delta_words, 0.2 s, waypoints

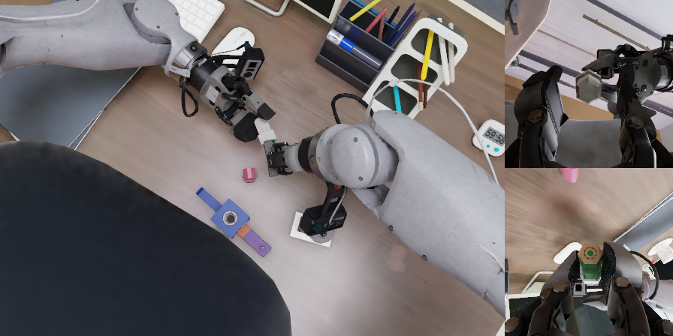R 38 761 154, -46 88 15, -87 -41 -26, 21. L 15 767 216, 76 8 -64, 34 -90 28, 50. Camera 967, 0 98 18, 100 0 0

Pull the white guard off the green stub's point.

R right 0 tipaway 0 close 21 L right 3 down 3 near 7 tipaway 0 close 42
